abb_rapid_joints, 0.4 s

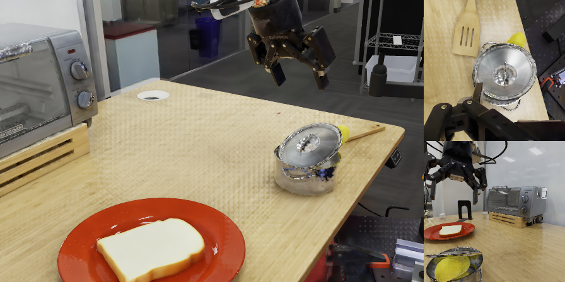R joints 15 -26 -42 -146 -37 104 -54, 260 -242 189, -39 -21 -90, -72 68 16, 88. Camera 333 526 420, 10 -91 -40, -99 -11 0
MoveAbsJ [15.3,-26.0,-42.0,-146.1,-37.1,104.0,-54.1], vmax, fine, tool0;
g_MoveTo 88.2;

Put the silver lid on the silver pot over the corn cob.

MoveAbsJ [15.1,-26.1,-41.9,-145.9,-36.9,103.7,-54.7], vmax, fine, tool0;
g_MoveTo 87.9;
